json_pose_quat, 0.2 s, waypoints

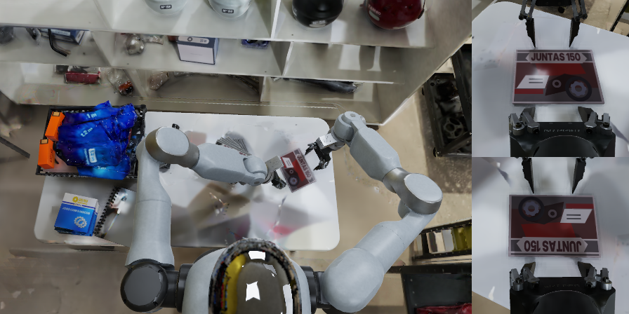R 487 -293 9, -12 26 -96, 91 42 0, 72. L 425 -169 8, 21 -47 -86, -91 -41 0, 74. Camera 30 34 1333, 34 -1 -94, 2 -100 1
{"right": {"position": [0.487, -0.293, 0.009], "rotation": [0.119, -0.533, -0.834, -0.078], "gripper": 0.072}, "left": {"position": [0.425, -0.169, 0.008], "rotation": [0.146, 0.808, -0.525, 0.224], "gripper": 0.074}}

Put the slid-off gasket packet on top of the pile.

{"right": {"position": [0.478, -0.289, 0.010], "rotation": [0.119, -0.536, -0.832, -0.073], "gripper": 0.071}, "left": {"position": [0.428, -0.174, 0.009], "rotation": [0.138, 0.812, -0.523, 0.219]}}
